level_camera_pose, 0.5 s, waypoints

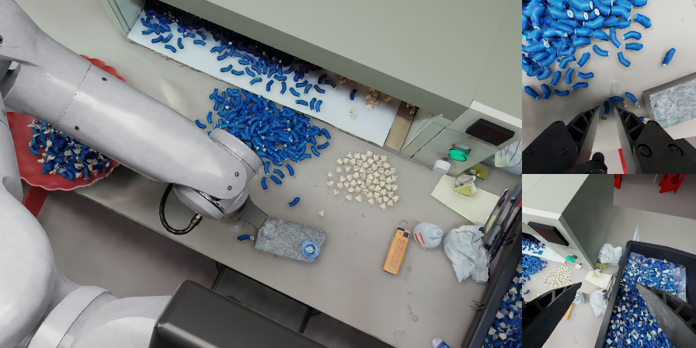R 401 671 89, 10 83 55, 98 0 -18, 82. L -56 892 129, -1 100 0, 81 1 -59, 21. Camera 914, 0 98 21, 100 0 0
R600668272510583555598500482082 L486723282499600500581501441021

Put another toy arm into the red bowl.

L486725282499600500581501441022
